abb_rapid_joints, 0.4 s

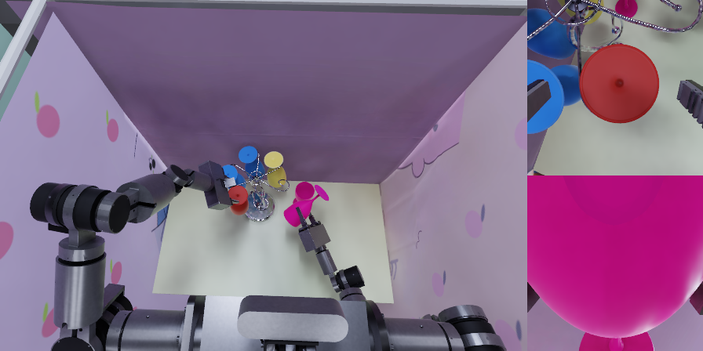R joints -112 105 84 -83 -44 -39 -105, 418 -95 241, 90 40 16, -37 52 77, 69. L joints 146 -97 -93 -88 -53 -29 -68, 438 165 367, 22 -40 -89, -94 -32 -9, 78. Camera 52 38 1330, 42 2 -91, 3 -100 -1
T_ROB_R: MoveAbsJ [-111.7,105.3,84.2,-83.4,-44.4,-38.8,-105.3], vmax, fine, tool0;
T_ROB_R: g_MoveTo 69.3;
T_ROB_L: MoveAbsJ [146.3,-96.6,-92.7,-88.3,-53.5,-29.0,-68.4], vmax, fine, tool0;
T_ROB_L: g_MoveTo 78.0;

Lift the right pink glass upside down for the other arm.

T_ROB_R: MoveAbsJ [-112.8,104.8,81.6,-81.3,-54.6,-46.7,-124.1], vmax, fine, tool0;
T_ROB_R: g_MoveTo 28.1;
